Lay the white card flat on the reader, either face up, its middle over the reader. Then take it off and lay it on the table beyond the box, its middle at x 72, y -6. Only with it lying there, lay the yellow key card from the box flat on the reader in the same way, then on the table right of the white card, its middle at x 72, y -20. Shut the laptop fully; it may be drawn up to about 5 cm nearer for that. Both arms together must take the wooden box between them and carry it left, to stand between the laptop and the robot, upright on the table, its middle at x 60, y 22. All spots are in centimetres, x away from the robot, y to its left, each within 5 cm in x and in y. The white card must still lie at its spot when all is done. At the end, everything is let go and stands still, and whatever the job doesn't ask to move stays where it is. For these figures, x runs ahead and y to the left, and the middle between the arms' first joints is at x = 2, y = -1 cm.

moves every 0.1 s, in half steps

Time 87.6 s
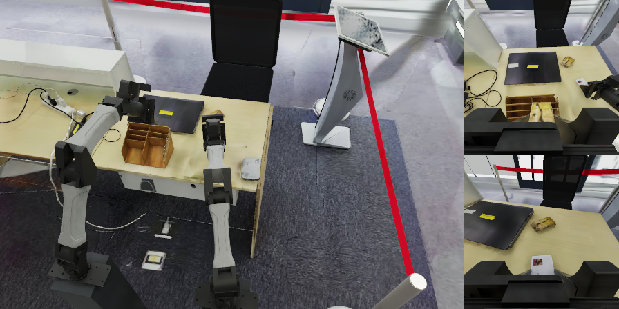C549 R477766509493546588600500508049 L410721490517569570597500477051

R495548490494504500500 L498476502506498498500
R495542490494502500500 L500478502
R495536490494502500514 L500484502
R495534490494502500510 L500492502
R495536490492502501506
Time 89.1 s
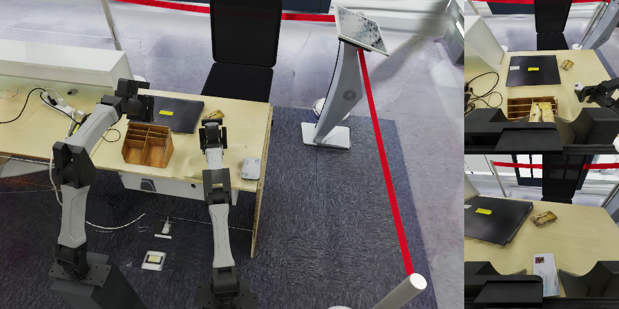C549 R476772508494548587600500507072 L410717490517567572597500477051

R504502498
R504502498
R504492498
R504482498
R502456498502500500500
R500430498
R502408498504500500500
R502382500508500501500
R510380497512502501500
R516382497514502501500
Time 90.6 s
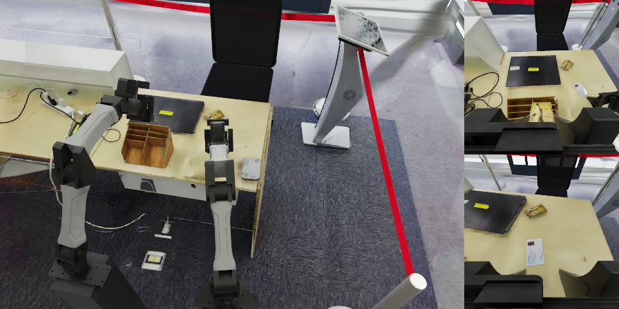C549 R485763493499558582600500502072 L410717490517567572597500477051

R568368478526514500500
R548378494526510500500
R547384490526510500500
R551392482524510500500
R561398465520512498500
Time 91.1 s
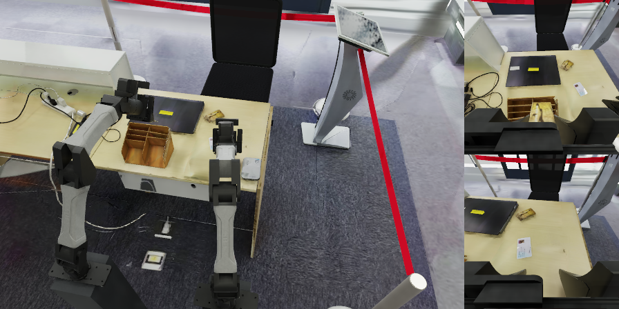C549 R495755485504556582600500495072 L410717490517567572597500477051

R553400482520510498500
R555392483522510498500
R554394476522510498500
R557398459518512499500
R546406474518510499500
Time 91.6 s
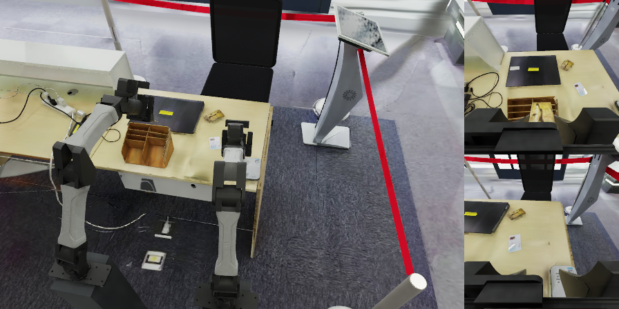C549 R504749477509557582599500489072 L410717490517567572597500477051

R548406472518510499500
R545412460516510497500
R549418442512512497500
R541422461514510497500
R541422459514510497500
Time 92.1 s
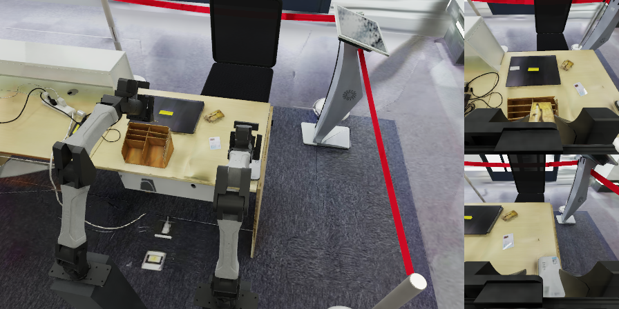C549 R512742467514556581598500483072 L410717490517567572597500477051

R538428449512512497500
R540434430508514499500
R536436449510512499500
R536436447510512497500
R531440439508512497500
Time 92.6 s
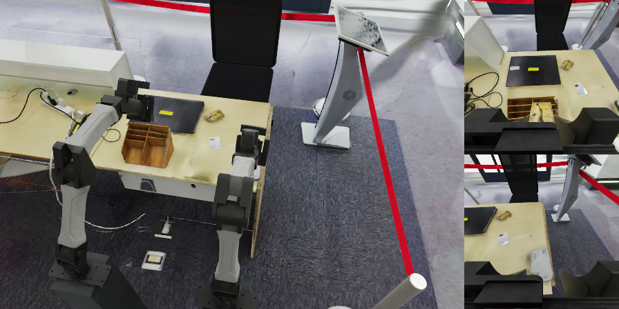C549 R519737454520557580597500476072 L410717490517567572597500477051

R532446423506514498500
R527448442506512498500
R530446443508512497500
R529450437506512498500
R532456419504514500500
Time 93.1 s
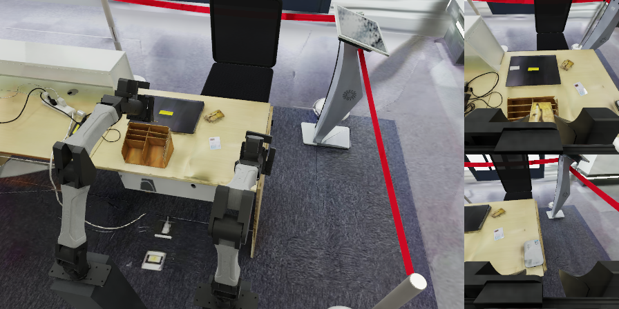C549 R523734441525559577595500469072 L410717490517567572597500477051

R527456438506512498500
R526454444506510498500
R522458448506510498500
R520464444504508498500
R522464448504508498500
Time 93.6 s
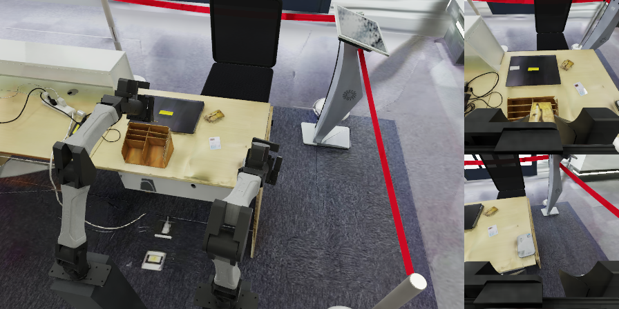C549 R528731429530561574593500462072 L410717490517567572597500477051

R517464461506506498500
R512468471506504498500
R508472475506504498500
R508472479506502498500
R509470481506502498500
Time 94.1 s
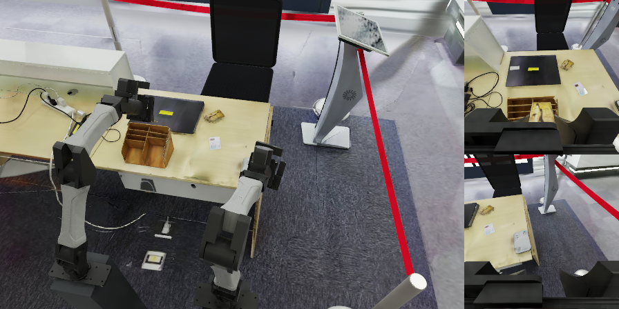C549 R530730423532562571591500459072 L410717490517567572597500477051

R509468481508502495500
R509466481508502495500
R507468481508502495500
R507468487508502495500
R505470494510500495500
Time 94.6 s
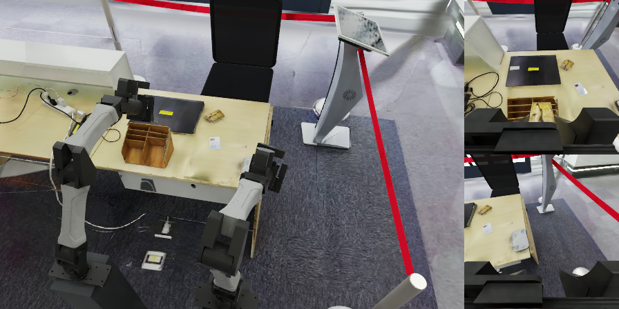C549 R530730420533563570591500458072 L410717490517567572597500477051

R506472498510500495500
R506472500510500495500
R506470502510500495500
R504468502510500495500
R504472502510498495500
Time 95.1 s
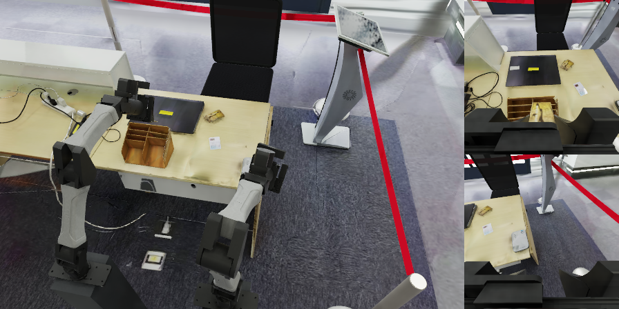C549 R531728419534562571590500457072 L410717490517567572597500477051

R504480504508498497500
R502490504
R500498504
R498500504
R498500504
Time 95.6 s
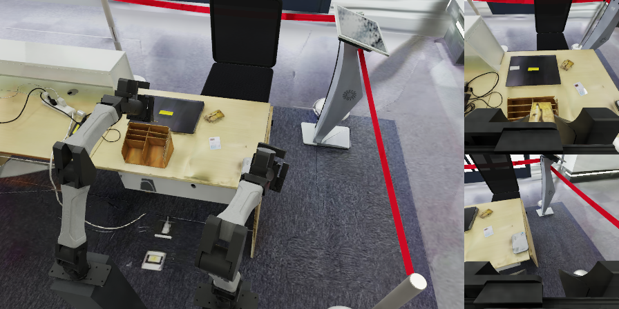C549 R531726419534560573590500457072 L410717490517567572597500477051

hold
hold
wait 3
L516502495502504500500
L533504489506506500500
L561508483510512497500
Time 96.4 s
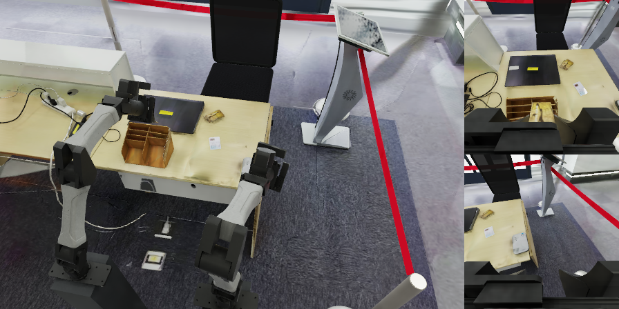C549 R531726420534559573591500458072 L410718490517567572597500477051

L584506475514514495500
L596484474521516492500
L571456488525512490500
L566444495529510488500
L568444496531508485500
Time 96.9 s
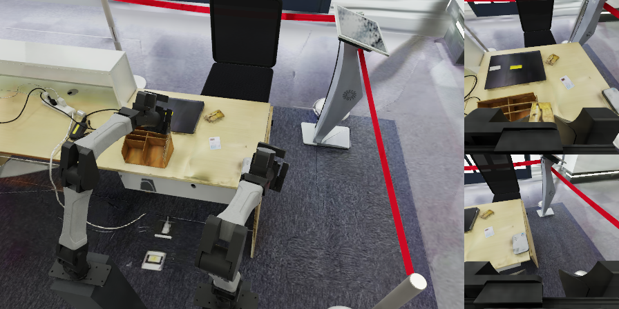C549 R531726420534559573591500458072 L427726484526566571594500465051

L577458488529510486500
L565466489525508488500
L575470484523510488500
L577466486525510488500
L581464483527510488500
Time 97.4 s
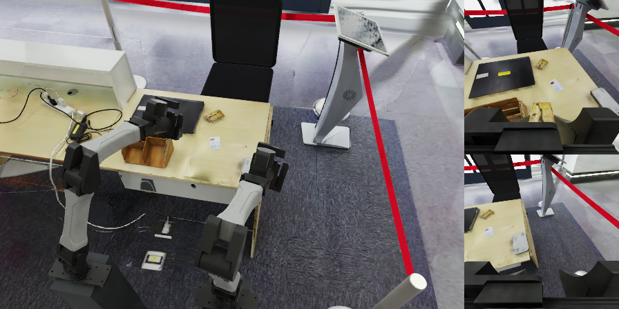C549 R531726420534559573591500458072 L441728481534559574591500458051

L565460487525508488500
L569462486523508486500
L569466486525508486500
L579472486525510486500
L565478485519508488500
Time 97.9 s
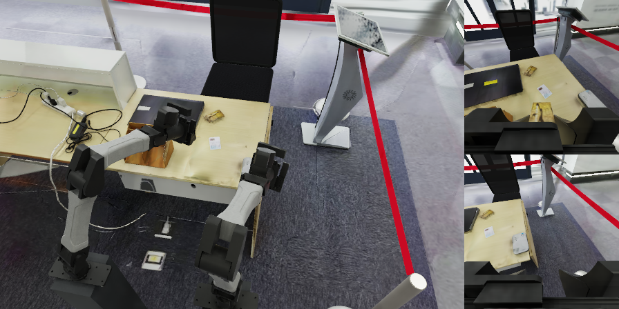C549 R531726420534559573591500458072 L454728477541551576588500452051

L569484484519508486500
L571498488519508486500
L577514486517508489500
L565522487513506491500
L569530482511508491500
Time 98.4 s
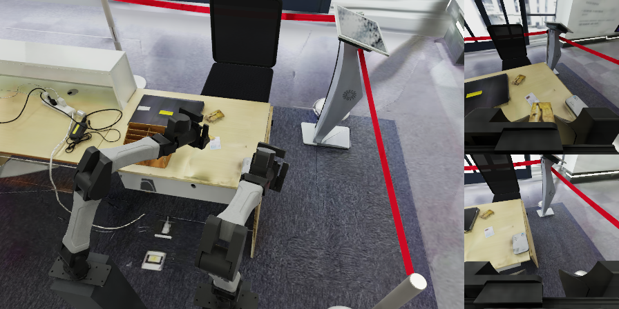C549 R531726420534559573591500458072 L470728473551540577583500445051

L569530484511508491500
L577528486515508489500
L563522487511506491500
L567518487513506489500
L573510486515506487500
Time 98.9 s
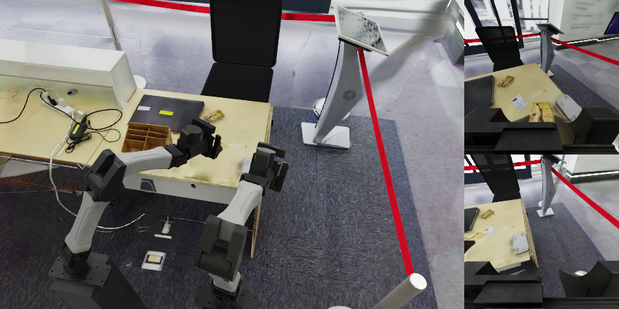C549 R531726420534559573591500458072 L483736469556535575580500440051

L581506489519506484500
L570498492517506487500
L573496490517508485500
L575494490517508485500
L584494491521508482500
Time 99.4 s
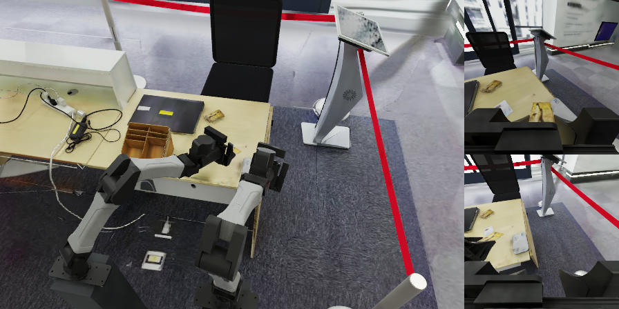C549 R531726420534559573591500458072 L497741467562527573576499435051

L567496490517506487500
L569504484515508489500
L571506486515508489500
L581506487519508484500
L559502489515506489500
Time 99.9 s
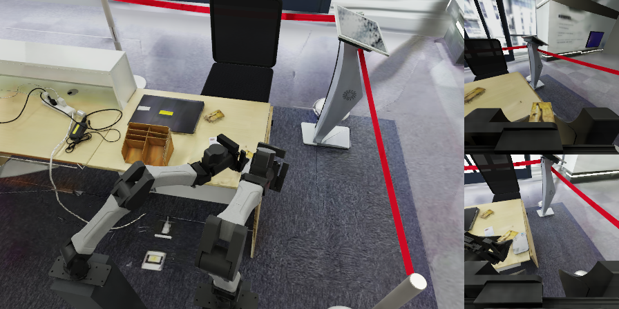C549 R531726420534559573591500458072 L511746464568518571572500431051

L547522486511504491500
L537534491511504491500
L528540500511502491500
L516548501507500493500
L508530497506500496500
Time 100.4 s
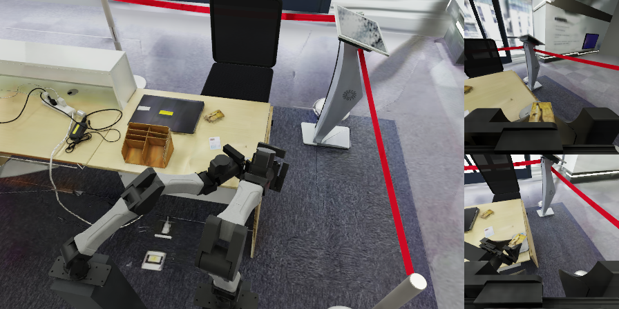C549 R531726420534559573591500458072 L516757462570516570571500429051

L508516499507500493500
L510504499509500491500
L510504499509500491500
L508512497505500494500
L506514498506500496500
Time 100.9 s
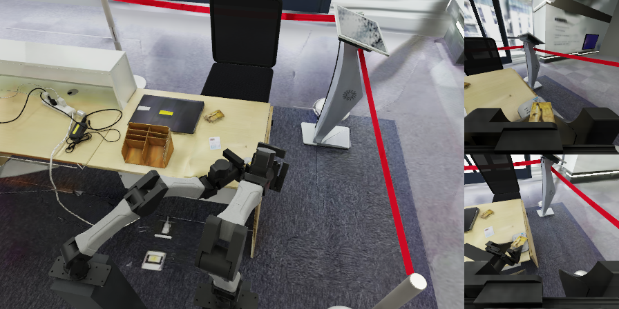C549 R531726420534559573591500458072 L516762462570514570571500429051

L508508497506500496500
L508506497506500496500
L506508498
L506512496
L503516494
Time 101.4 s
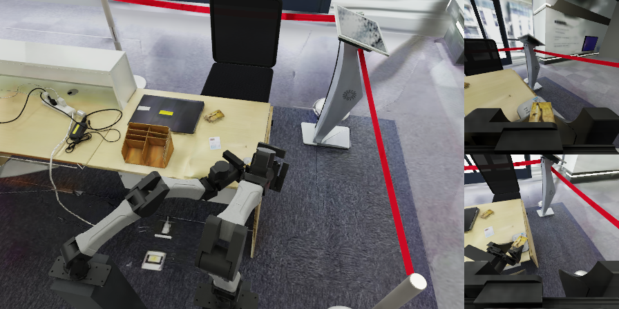C549 R531726420534559573591500458072 L517763463570512570571500429051

L503516494
L503516494
L503516494
L502516494
L501516492
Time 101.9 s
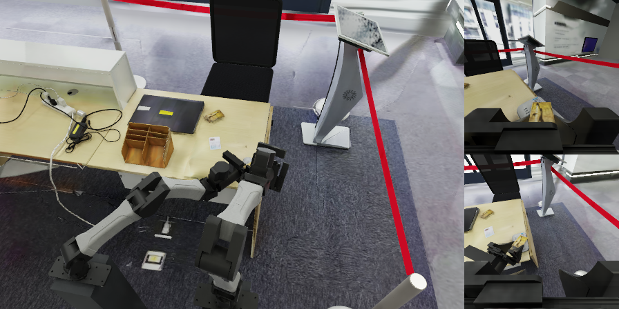C549 R531726420534559573591500458072 L517763463570511570571500429051

L501514492
L501514492
L502514494
L500514494
L500512494
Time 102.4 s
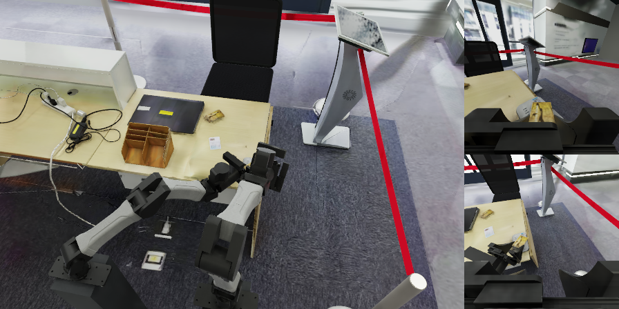C549 R531726420534559573591500458072 L517763463570509571571501430051

L500512496
L500512496
L498512496
L498512496
L498512496
L498512498
L498512498
L498512498
L498510498
L498510498
L498510498
L498510498
L498510498
L498510498
L498510498
L498510498498500502514
L498510498498500502507
L498504500
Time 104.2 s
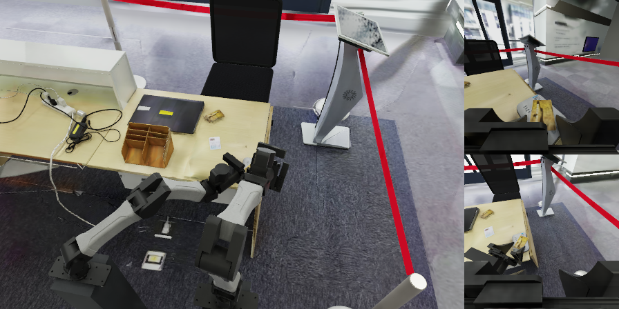C549 R531726420534559573591500458072 L517765462570511571571501430059

L500498500500500500494
L496498504
L497498506
L496498504
L497498506
L496498504500500500514
L498498504500500500514
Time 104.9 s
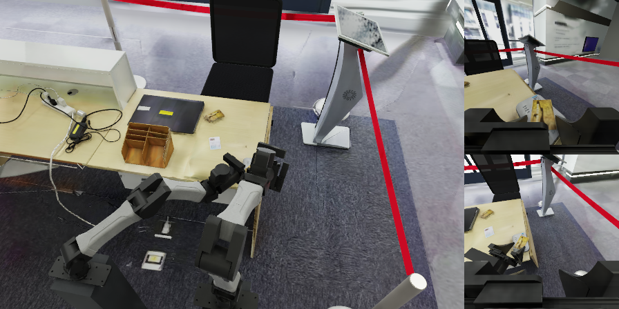C549 R531726420534559573591500458072 L517765462569511571571501430066

L500498502500500500507
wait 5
L504488502504500496500
L506478503507500489500
L506450503507502489500
L506422503507500489500
L502394502503500494500
L500366498500500498500
L500362500
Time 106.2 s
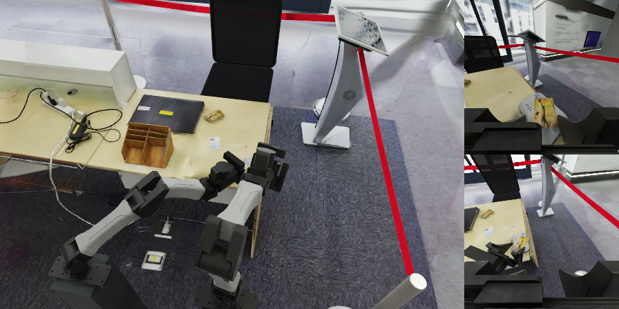C549 R531726420534559573591500458072 L516764461569518570571502430070

L480352498503500492500
L459348495505498490500
L443352491503496490500
L466356503509496483500
R499506510500502500500 L461356509510494481500
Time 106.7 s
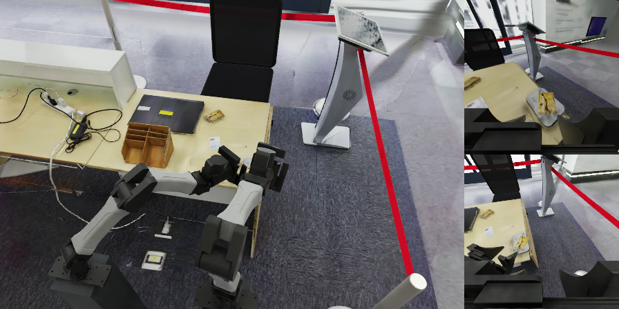C549 R531726420534559573591500458072 L507756456567528569571504430070

R496510520500506498500 L449360510510494481500
R494514531502506498500 L428368502507494483500
R494504531506506498500 L448368506509494481500
R494502551512510495500 L450360508510494479500
R494504569513516493500 L450360504510494479500
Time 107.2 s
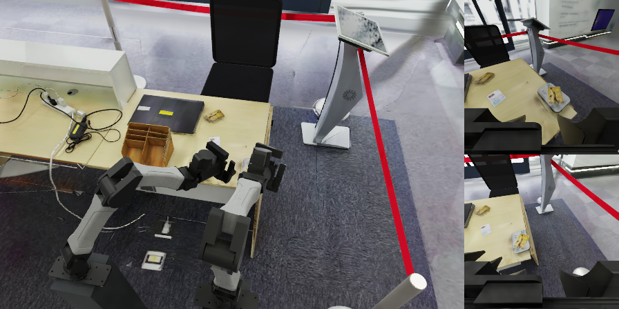C549 R529732423535562570590499456072 L493751454563535569573505432070

R489514587515518493500 L436366497507494481500
R496502575515516493500 L452374504508494479500
R503490580521520492500 L450374506509492481500
R505482588525522490500 L444378503507492481500
R498486604525524490500 L431382496505494486500
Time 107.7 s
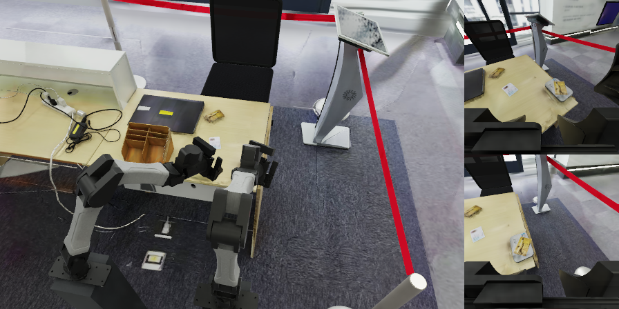C549 R526742435542562567586497449072 L480744451559541569575504434070

R495488585523518492500 L448386502509494483500
R496492575521518492500 L446386504509492483500
R498494568519518492500 L442390501509492483500
R494500579519518492500 L429396494505492488500
R492494569520512494500 L446398500509492485500
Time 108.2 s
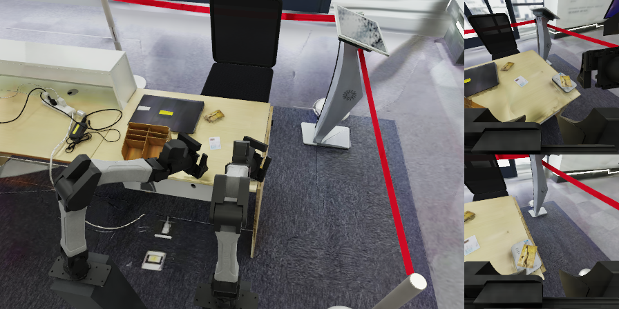C549 R523748446549558565582495442072 L465738448555547569577503437070

R492496555518510497500 L444398505509490483500
R494498549516508497500 L440402499509490485500
R492502553516508497500 L425408494505488488500
R490498547516504497500 L442408501509488485500
R489494539514504499500 L442408503511486485500
